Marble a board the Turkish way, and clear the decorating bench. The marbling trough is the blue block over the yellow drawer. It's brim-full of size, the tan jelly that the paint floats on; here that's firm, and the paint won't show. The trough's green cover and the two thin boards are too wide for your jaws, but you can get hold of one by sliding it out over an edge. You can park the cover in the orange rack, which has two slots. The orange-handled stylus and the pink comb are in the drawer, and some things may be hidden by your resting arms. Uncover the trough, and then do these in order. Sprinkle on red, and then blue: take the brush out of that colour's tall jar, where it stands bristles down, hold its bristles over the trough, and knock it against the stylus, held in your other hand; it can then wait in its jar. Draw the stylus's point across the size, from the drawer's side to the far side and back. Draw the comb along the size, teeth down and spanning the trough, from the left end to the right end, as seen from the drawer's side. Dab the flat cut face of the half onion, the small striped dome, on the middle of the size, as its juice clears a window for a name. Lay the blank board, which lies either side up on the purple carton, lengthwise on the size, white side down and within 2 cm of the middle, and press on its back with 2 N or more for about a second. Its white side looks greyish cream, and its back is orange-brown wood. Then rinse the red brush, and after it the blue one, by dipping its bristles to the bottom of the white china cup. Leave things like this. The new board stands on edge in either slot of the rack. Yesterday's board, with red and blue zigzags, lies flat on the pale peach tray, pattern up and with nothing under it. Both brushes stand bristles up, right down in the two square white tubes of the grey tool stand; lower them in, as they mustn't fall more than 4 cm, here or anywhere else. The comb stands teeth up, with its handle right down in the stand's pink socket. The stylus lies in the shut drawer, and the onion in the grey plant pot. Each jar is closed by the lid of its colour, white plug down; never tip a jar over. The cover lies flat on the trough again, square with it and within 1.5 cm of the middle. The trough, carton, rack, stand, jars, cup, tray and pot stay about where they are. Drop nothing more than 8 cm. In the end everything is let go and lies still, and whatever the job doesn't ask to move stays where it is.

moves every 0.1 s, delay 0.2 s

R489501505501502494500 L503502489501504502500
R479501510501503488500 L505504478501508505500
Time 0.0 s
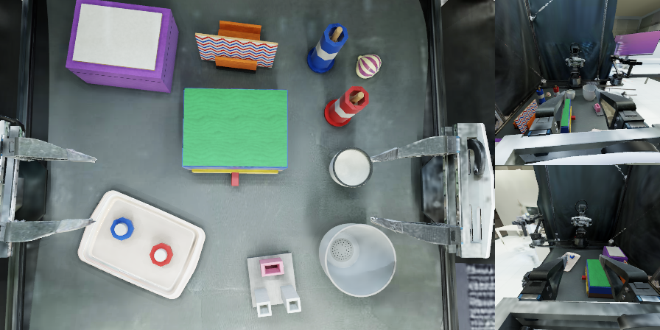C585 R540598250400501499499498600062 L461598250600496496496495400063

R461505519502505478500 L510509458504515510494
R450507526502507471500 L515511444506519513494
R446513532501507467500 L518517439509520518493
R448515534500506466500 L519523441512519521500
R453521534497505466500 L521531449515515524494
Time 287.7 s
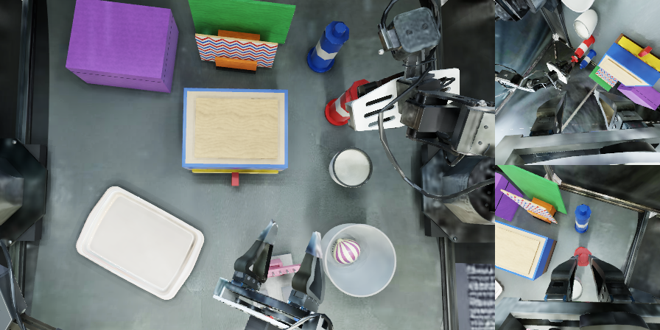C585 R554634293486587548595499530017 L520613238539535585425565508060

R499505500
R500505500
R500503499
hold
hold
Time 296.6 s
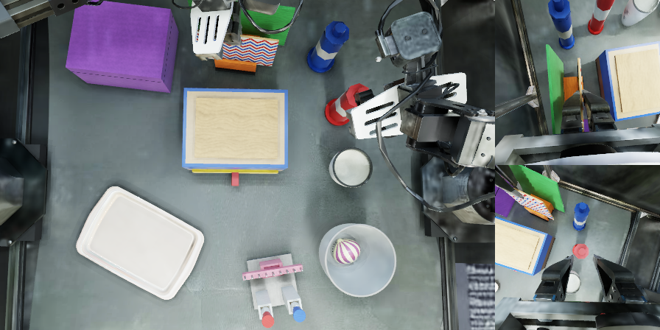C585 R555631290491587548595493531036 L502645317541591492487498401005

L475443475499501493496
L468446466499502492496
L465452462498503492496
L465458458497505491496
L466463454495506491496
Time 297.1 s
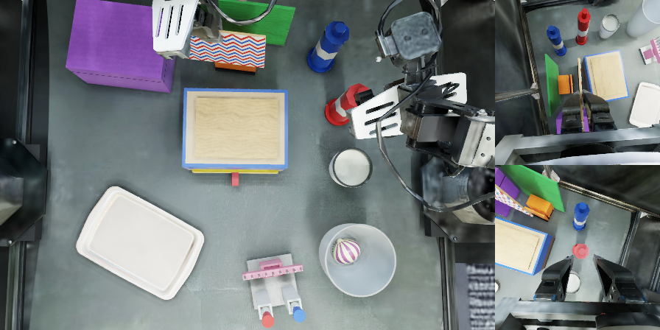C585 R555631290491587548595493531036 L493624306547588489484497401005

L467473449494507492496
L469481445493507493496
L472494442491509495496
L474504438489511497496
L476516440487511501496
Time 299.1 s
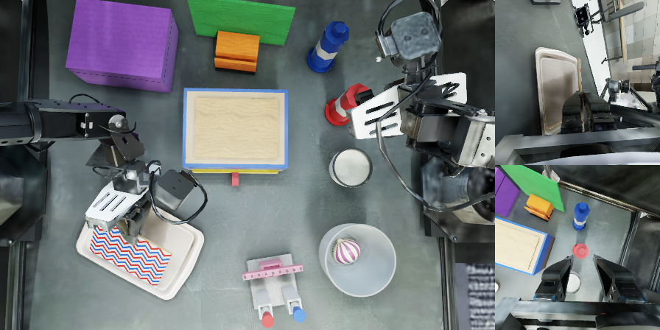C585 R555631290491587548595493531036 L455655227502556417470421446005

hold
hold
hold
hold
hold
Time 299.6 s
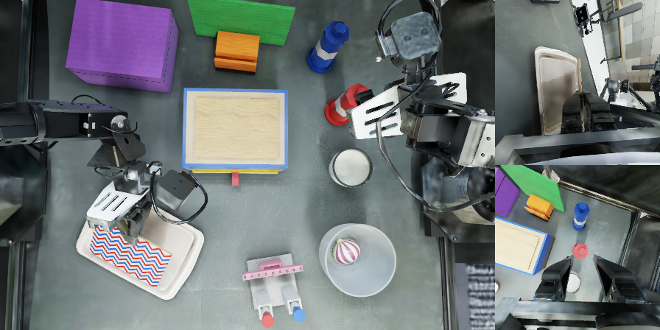C585 R555631290491587548595493531036 L455656227501555417470421447005

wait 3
L500503500
L500507500
L501511501
L501514501500498500496
L501510501500498500514
L499507500
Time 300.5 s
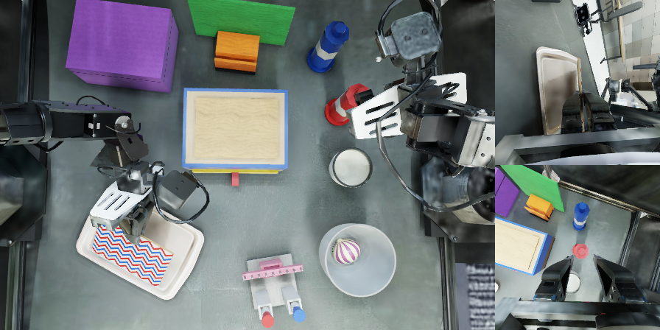C585 R555631290491587548595493531036 L456658227501555417469421447005

L497505500501499501510
L496506500502499501500
L498513503504500499513
L499519506507500497513
L501521509507500497511
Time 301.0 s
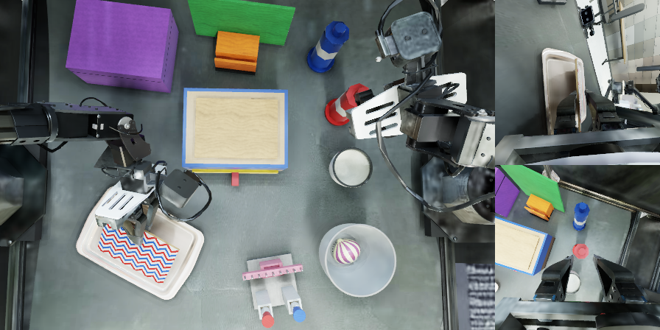C585 R555631290491587548595493531036 L457661228504557418468423445022

L503520512507500498505
L504511517504500500500
L509503522
L508499519
L505498513
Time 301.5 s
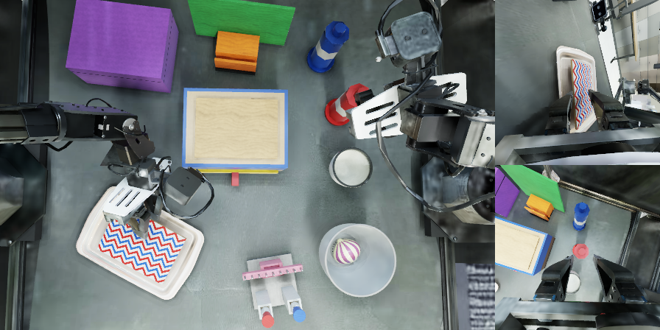C585 R555631290491587548595493531036 L460667233505563422465428440034

L501491507
L501484505
L501480505
L502480506
L502486505
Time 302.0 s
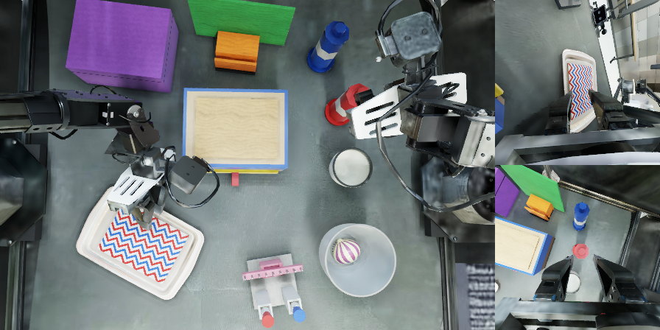C585 R555631290491587548595493531036 L461663235505563422466428440034

L501492505
L500496504
L500497504
L501497504
L501497504
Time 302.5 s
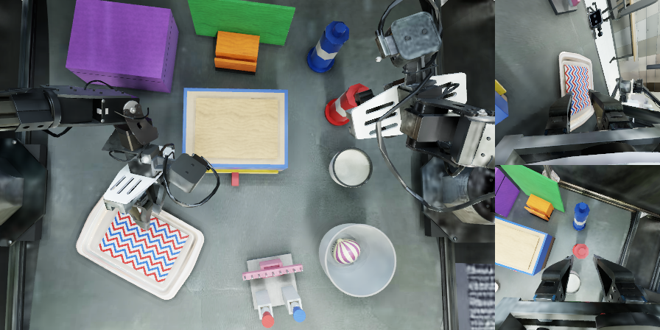C585 R555631290491587548595493531036 L461661236505563422466428440034

L500498503
L501499502
hold
hold
hold
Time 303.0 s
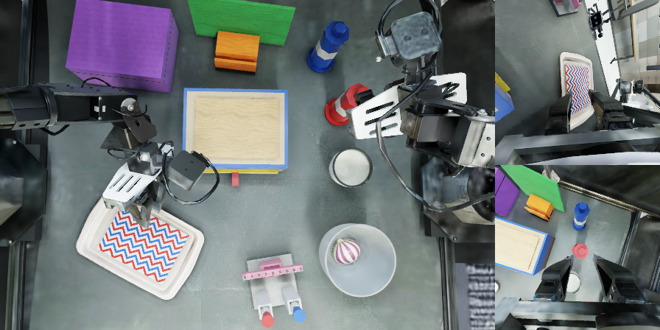C585 R555631290491587548595493531036 L461660237506563423466428439034

R491498499497494499500 L503497502507499499500
R482496498495489498500 L506495503513498499500
R467493498491480497509 L511491505523497499500
R457492498488474496509 L515489505530497499500
R451494497486471496512 L518488507535497498500
R448496497485471497507 L520488508536497497500
R448500496485471497509 L520489509537497497500
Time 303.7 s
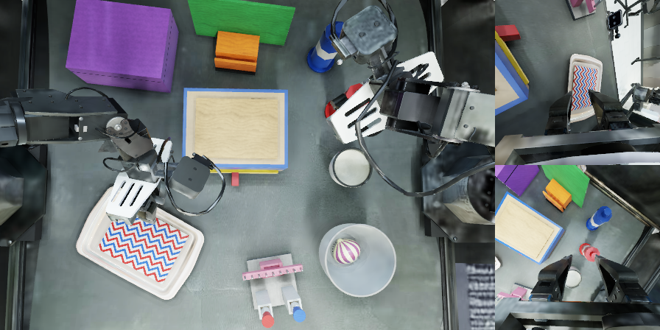C585 R543630289486593534581491558045 L465657240509583445473449419034

R449502496485471496506 L521489511537497496500
R449506495485470496510 L521490510537497497500
R449508495485470496507 L522490511537498497500
R449512494485470496500 L522493511538498498500
R449514494485470496500 L521495511538498499500
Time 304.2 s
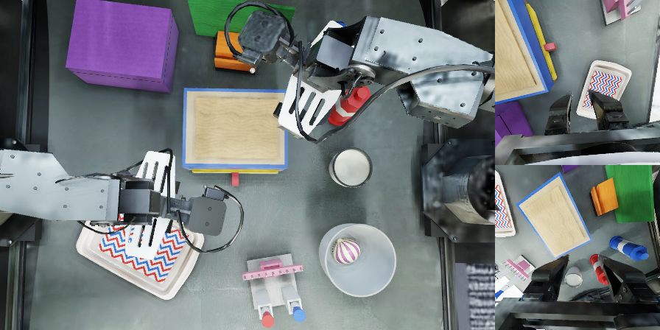C585 R521633287485599506543501590060 L472652245513599496482499402034

R457517495486474497500 L521496511538497499500
R463518496488478498500 L521496511538497499500
R477512498493488500500 L521497511538496499500
R488506499497495501500 L521497510538496499500
R494497499499498503500 L522498508538496499500
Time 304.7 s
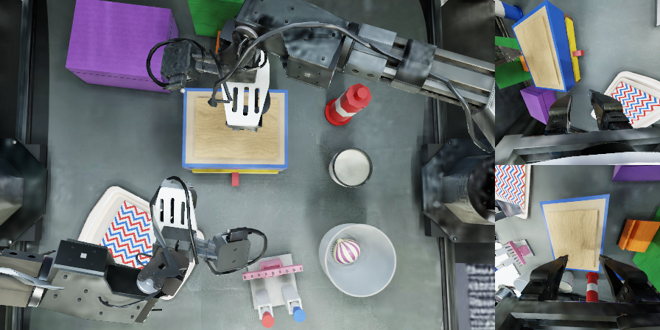C585 R502645286498598481503519598061 L481650250511583555491556417034

R496493498499499503500 L521498508538496499500
R496491498499500503500 L520500507538495498500
R497491499499500503500 L520501507538495498500
R497491500500500503500 L517500504531497498500
R497490500500500503500 L515499502524498498500
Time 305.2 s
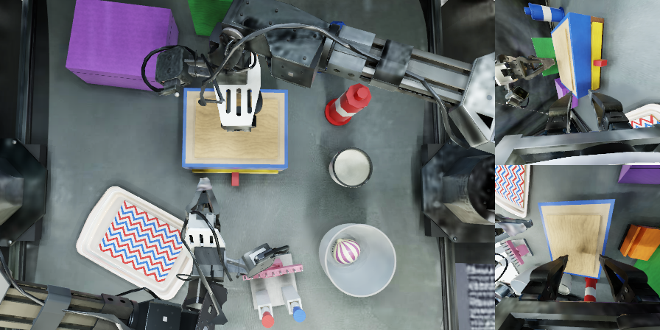C585 R502646286498598480501520598061 L488650254504547588496588454034

R498491500 L510498500514500497500
R498491501 L506498498507501497500
R499493500 L504497498503501497500
R499495500 L503497498502501498500
R500496500 L503497498502501498500
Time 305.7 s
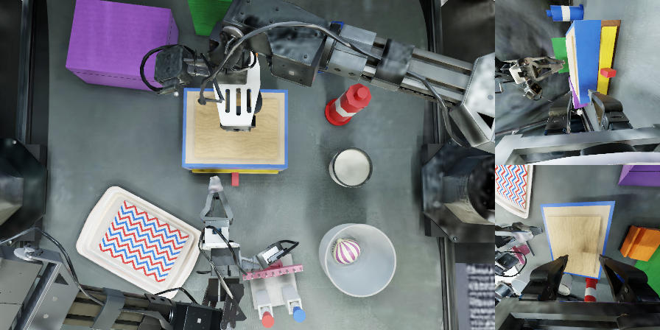C585 R501645286497598480501520598061 L491651256500523597497597477034

R500498499 L503498498502502498500
R500499500 L502498498
hold
hold
L500500498
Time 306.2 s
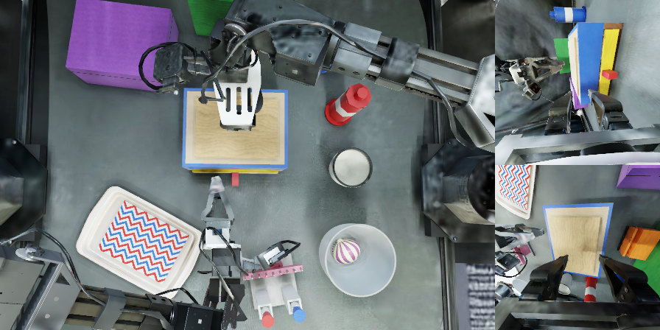C585 R501644286496598480501520598061 L492650256501522598499598478034

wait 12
R501502500
hold
R501502499
R501504500
R502507501
R502512501
R502516501500501499500
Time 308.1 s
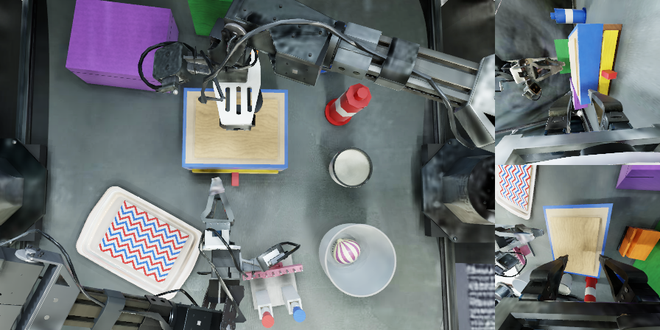C585 R500644286495598480501520598061 L492650255502521598499598479034

R502515501
R502513500
R502509500
R503508500
R503506500
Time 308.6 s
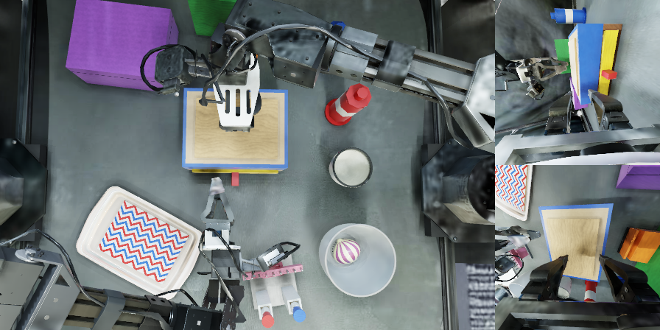C585 R500647286495598481501519598061 L492650255502521598499598479034

R503506501
R502505501
R502502501
hold
hold
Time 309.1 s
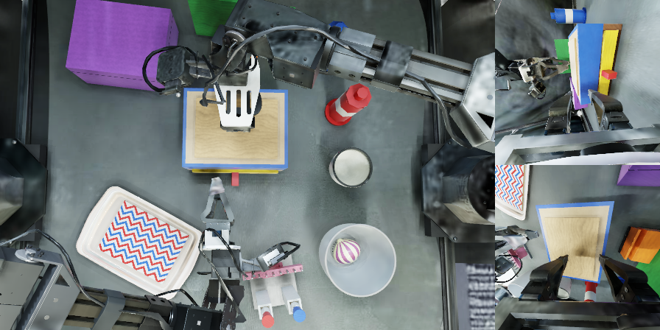C585 R501648286496598480502520598061 L492650255502521598499598479034

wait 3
R500500497 L500501500
R500500494500500499500 L500501502
R499500488500500498500 L500502503
R498499483501500497500 L501502505500500501500
R498499477501499497500 L500502506
R497499475501499497500 L500503508
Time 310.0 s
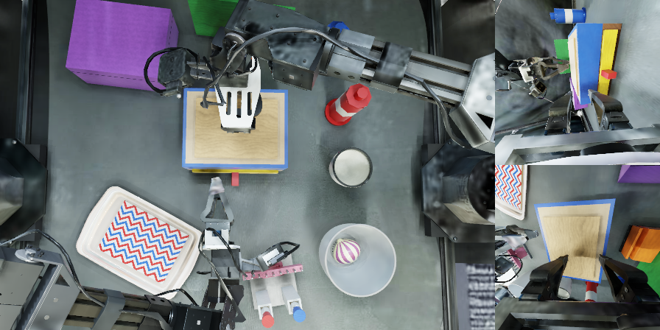C585 R501649285497598481503519598061 L492651256502521598498598479034

R497499477502499497500 L500503509
R498499477502499497500 L501501509
R497499480 L501501507
R497499484 L501501506
R498499490 L501500504
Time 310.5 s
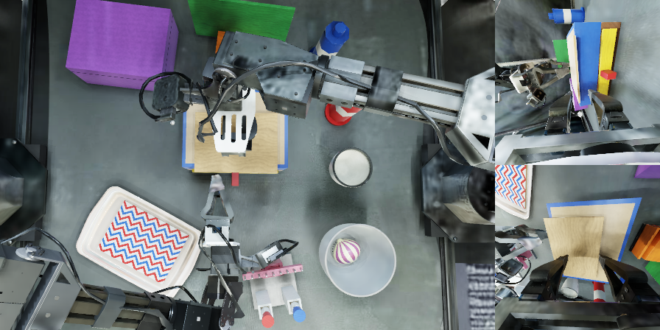C585 R501649277502598483503517598062 L492652257502521598497598479034

R499499494 L500500504
R499498495 L500500504
R499499494 L500501502
R499498496
R499499498
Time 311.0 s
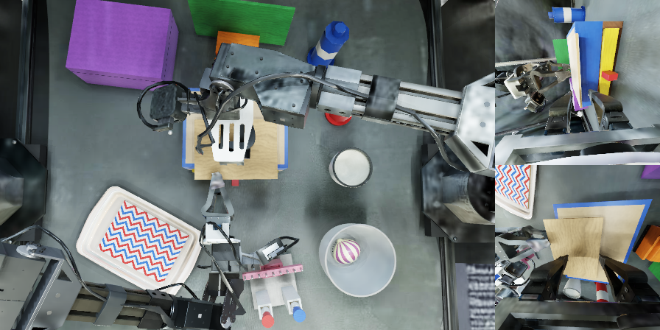C585 R500649274502599483503517599062 L492652258502521598497598479034

hold
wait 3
R499495502
R498490506
R498476515 L500500502500498500492
R499466523 L500500504500497500492
